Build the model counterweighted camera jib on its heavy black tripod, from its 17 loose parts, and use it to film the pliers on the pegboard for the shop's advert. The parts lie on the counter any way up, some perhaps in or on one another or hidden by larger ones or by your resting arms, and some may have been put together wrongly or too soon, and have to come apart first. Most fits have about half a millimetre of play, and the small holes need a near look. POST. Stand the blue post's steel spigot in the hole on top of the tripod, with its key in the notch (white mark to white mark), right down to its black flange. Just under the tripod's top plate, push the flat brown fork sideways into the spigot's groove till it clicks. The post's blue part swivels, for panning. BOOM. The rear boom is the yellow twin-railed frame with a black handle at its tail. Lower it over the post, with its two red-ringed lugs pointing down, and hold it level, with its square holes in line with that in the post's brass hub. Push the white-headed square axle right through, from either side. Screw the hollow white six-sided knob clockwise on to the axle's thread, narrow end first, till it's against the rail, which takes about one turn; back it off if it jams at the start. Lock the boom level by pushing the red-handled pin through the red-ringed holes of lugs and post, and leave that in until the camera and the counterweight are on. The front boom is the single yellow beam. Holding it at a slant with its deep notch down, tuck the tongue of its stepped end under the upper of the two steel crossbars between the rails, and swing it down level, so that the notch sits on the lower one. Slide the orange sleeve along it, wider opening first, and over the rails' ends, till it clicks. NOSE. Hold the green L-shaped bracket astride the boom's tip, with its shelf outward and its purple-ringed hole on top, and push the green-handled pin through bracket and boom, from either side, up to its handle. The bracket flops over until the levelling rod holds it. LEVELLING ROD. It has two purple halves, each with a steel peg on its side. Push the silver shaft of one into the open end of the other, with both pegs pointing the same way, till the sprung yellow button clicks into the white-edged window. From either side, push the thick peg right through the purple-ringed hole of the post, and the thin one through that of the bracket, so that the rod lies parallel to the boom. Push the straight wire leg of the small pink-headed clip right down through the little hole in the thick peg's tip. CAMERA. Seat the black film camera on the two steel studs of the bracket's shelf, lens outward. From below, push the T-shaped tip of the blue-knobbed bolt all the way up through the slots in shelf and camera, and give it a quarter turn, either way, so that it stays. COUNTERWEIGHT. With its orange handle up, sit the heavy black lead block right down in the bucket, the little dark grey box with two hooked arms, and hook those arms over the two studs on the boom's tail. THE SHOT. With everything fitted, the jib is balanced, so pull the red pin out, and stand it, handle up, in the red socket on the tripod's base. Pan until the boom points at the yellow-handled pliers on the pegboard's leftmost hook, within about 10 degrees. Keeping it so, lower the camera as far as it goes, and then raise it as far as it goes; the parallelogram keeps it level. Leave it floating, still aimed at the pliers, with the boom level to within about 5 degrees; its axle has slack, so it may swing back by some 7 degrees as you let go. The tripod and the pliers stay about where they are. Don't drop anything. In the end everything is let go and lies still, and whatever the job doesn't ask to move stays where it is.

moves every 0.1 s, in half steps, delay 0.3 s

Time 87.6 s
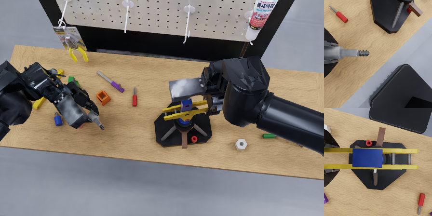C569 R533716337498600501481499598029e588644276 L447727333539592491429524434020e382673266

R493482511508482477490e475484511
R491484509508480477490
R491484509510480477490
R491482509510480477490
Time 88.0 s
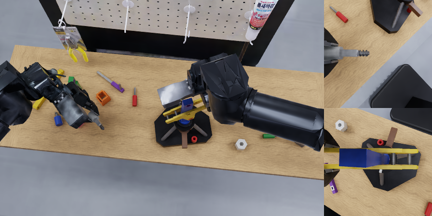C569 R533713339515599506468499595029e582639279 L447727333539592491429524434020e382673266

R494488505505488487490
R498496502
hold
hold
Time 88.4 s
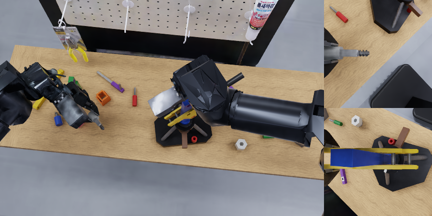C569 R532711341529595514456500590029e577636281 L447727333539592491429524434020e382673266

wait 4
L519496508511500487490
L538494516520498476490
L538498514521498474490
L539498512521498474490
L537498512521498474490
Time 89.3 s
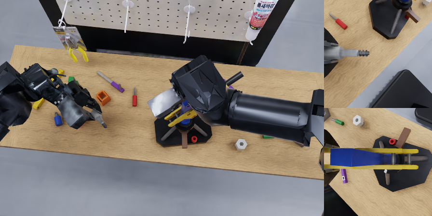C569 R532710341529595515455500590029e576635281 L450726335545589497431533436020e382673266

L539496512521498474490
L538498514519498474490
L541498512521498472490
L542498514521498472490
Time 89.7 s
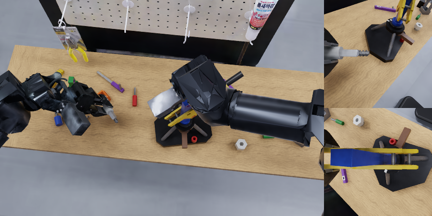C569 R531710341529595515455500590029e576635281 L459724339562577513441557442020e381676262

L541500512519498472490
L542498516521498472490
L542498514521498474490
L542496516519496472490
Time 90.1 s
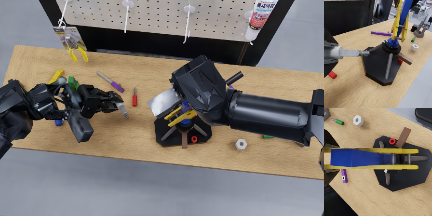C569 R531710341529595515455500590029e576635281 L467722342575562524454575452020e381679260

L542496514521498472490
L542498514521498472490
L542496516519498472490
L544496515519498472490
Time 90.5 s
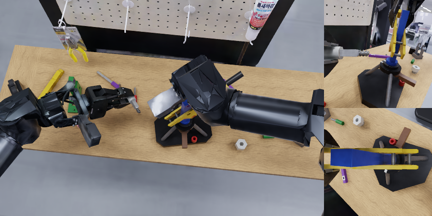C569 R531710341529595515455500590029e576635281 L475720346585540535473590465020e386685259

L544496517521496472490
L544494517521498472490
L546494515521498472490
L544492519521498472490
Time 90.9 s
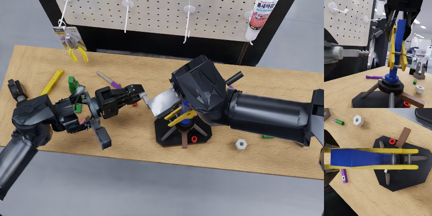C569 R531710341529595515455500590029e576635281 L485719350590511541496598483020e395692261

L546494517521498472490
L546494519521498474490
L548494517521498474490
L545492509518498476490
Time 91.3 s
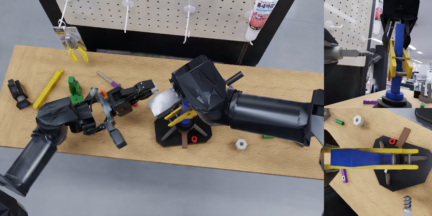C569 R531710341529595515455500590029e576635281 L493717354589484543517599500020e406697265

L542494502514498480490
L532496499511498487490
L523500491505500493490
L515500486
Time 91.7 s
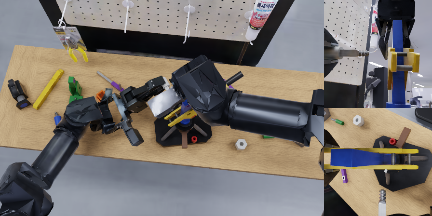C569 R531710341529595515455500590029e576635281 L501715356583462540535592515020e419698271

L510502485
L508502485
L505502487
L505502487
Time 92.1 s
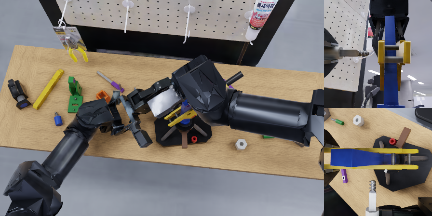C569 R531710341529595515455500590029e576635281 L506715354581456539539590519020e424698272

L503502490
L499502494
L498500498
hold
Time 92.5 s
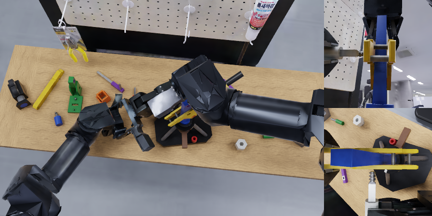C569 R531710341529595515455500590029e576635281 L507715352581456538539590519020e423700270

hold
hold
hold
L498500502
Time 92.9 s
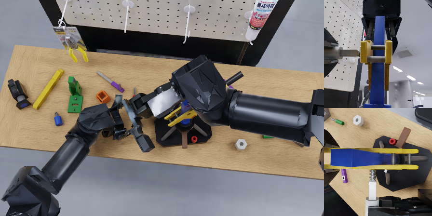C569 R531710341529595515455500590029e576635281 L507715351581456539539590519020e422700269

L498496502
L498496502
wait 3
L502500498
L504500496
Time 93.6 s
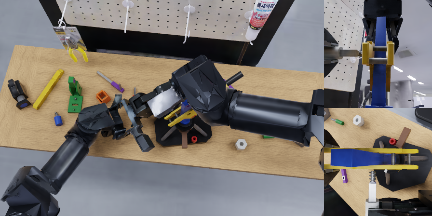C569 R531710341529595515455500590029e576635281 L507714352581456539539590519020e422700269

L503500494
L503502494
L503502494
L503502494
L503502492
L503502492
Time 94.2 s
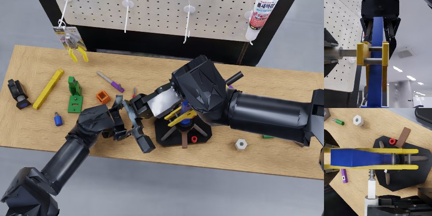C569 R531710341529595515455500590029e576635281 L507714351581456539539590519020e422701268

L502502496
hold
hold
hold
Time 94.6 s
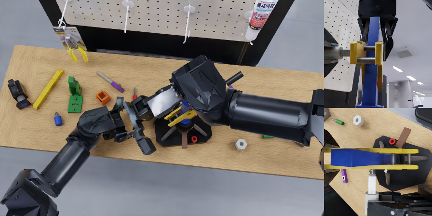C569 R531710341529595515455500590029e576635281 L508714349581456538539590519020e421702267

hold
L500500498
L502500496
L503500494
L503500492
L503500492
L505500489
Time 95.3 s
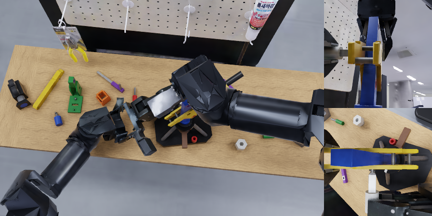C569 R531710341529595515455500590029e576635281 L508714349581456539539590519020e421702267

L507500487
L507500487
L506500485
L505500489
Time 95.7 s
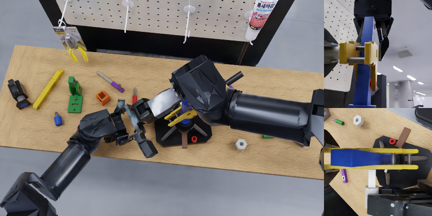C569 R531710341529595515455500590029e576635281 L509714347581456539539590519020e420703265

L502500496
hold
hold
hold
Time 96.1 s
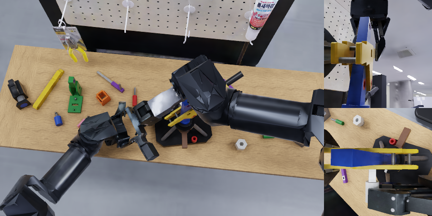C569 R531710341529595515455500590029e576635281 L510714345581456539539590519020e420704264

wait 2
L500500502
L497500506500500500490
L497500506
L499500506
L499500506
L498500504
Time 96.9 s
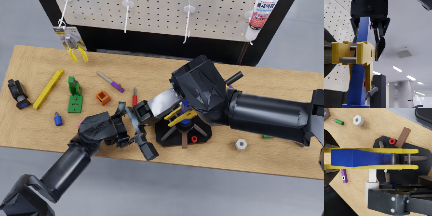C569 R531710341529595515455500589029e576635281 L510714345581456539539590519020e420703264

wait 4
L500500502
L502500500500498500490
L503500494
L507500489
L507500487
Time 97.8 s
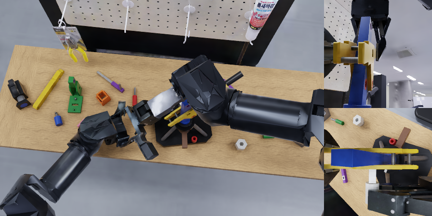C569 R531710341529595515455500589029e576635281 L510714346581456539539590519020e420703264

L508500485
L512500481
L514500476
L515500472
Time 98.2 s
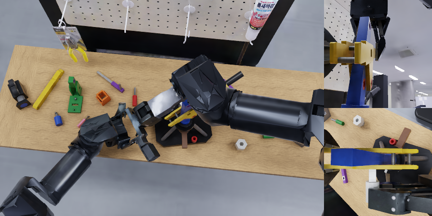C569 R532710341529595514456500590029e576635281 L510714345580456541539590520020e419704262

L519500470
L519500472498506498490
L519500472498508498490
L521500472500508498490
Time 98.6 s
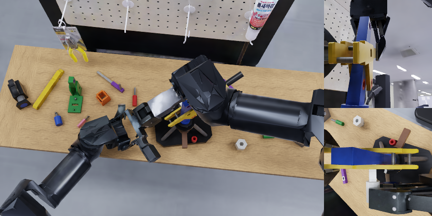C569 R531710341529595514455500590029e576635281 L510714345580457542538590521020e419705261

L521500472500508498490
L521500472500510498490
L521500472500510498490
L521500474500510498490
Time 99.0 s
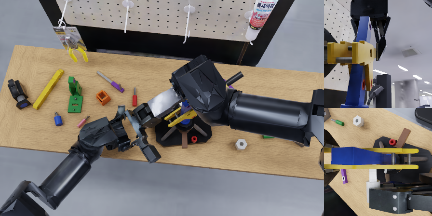C569 R531710341529595514455500590029e576635281 L509714345579457543538590521020e418705260

L521500474500510498490
L521500474500508498490
L521500474500508500490
L521500474500508500490
L505502493
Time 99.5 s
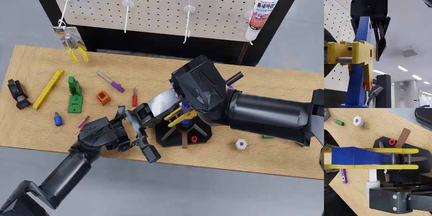C569 R531710341529595514455500589029e576635281 L509714345579457543538590520020e418705260

L504500496
L504500496
L502500498
hold
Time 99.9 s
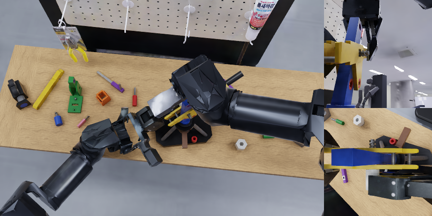C569 R531710341529595515455500589029e577635281 L512714341581457540539590519020e418706259

hold
R500504500497500506490 L502500498497502506490
R502510500492500515490 L502502498494500515490
R500512500490500519490 L500500498492500517490
R500512500492500519490 L500500498490500517490
R498512498492500519490 L500500498492500517490
R498512498490500519490 L500500496492500517490
R498512498490500517490 L500502496492500517490
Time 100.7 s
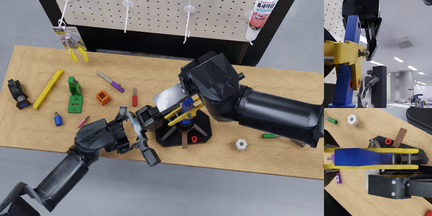C569 R532712341520598510456500590029e580638280 L512714341585467542530594514020e414705258

R498512498490500517490 L500500496492500517490
R498512498490500519490 L500500498492500517490
R498512498490500519490 L500500498492502517490
R496512498492500519490 L500500498492502517490
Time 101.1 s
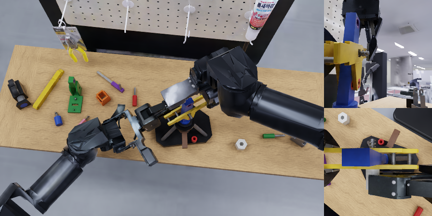C569 R532715341507600503456500590029e584641278 L512714341588481544517598508020e410704256

R496512498492500519490 L500500498492500519490
R498506500495500511490 L500500498495500511490
hold
hold
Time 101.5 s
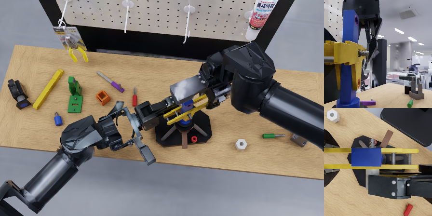C569 R532717341493600497456500590029e587645277 L512715341590496544504600501020e407703256

hold
R498500500500500500514
R500500500500500500511
R500500500500500500509
hold
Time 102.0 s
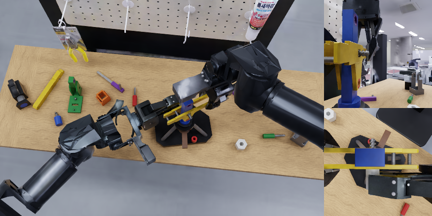C569 R532718341491599495456500590029e587646276 L512715341590499545501600500020e406703256

hold
hold
hold
hold
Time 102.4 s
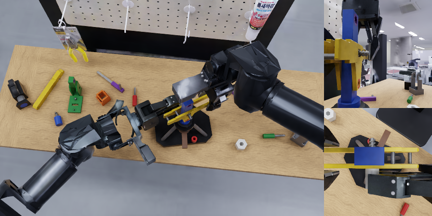C569 R532718341490599496456500590039e587645276 L512715341590499544501600500020e406703256

hold
R502486500
R504472500
R508452499500498500500
R514442497500496500500
R532468482504486498500
R549502465504478498500
R555520454502476496500
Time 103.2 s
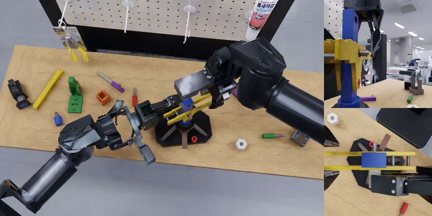C569 R533711341491599495455501589039e589643275 L512715341590499544501600500020e406703256

R531512473502486496500
R529512473502486498500
R542520463504480498500
R556528456502478496500
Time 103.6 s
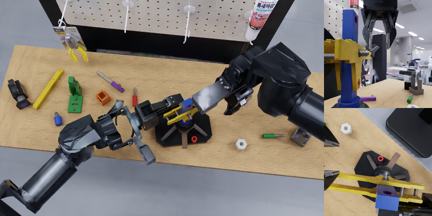C569 R542711335493600496444500583039e598642269 L512715341590499544501600500020e406703256

R533518468500484496500
R533524472502486496507e523518473
R541534466504480496507e530522465
R546544457500480498500
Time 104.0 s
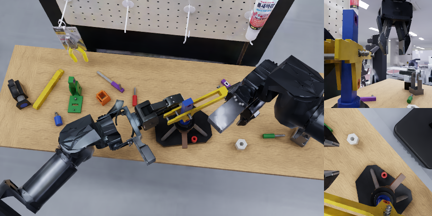C569 R551715328496600497433500575039e604643262 L512715341590499544501600500020e406703256

R527528471500486498500
R520540478500492498500
R516558480502490500500
R522570476498492498500
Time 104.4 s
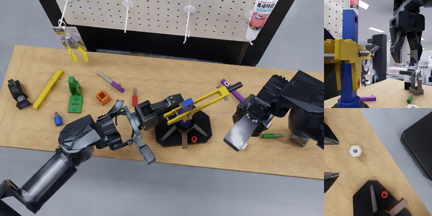C569 R559721322499600499424500565045e609646256 L512715341590499544501600500020e406703256

R516548482
R507540491
R502540498
R500540496
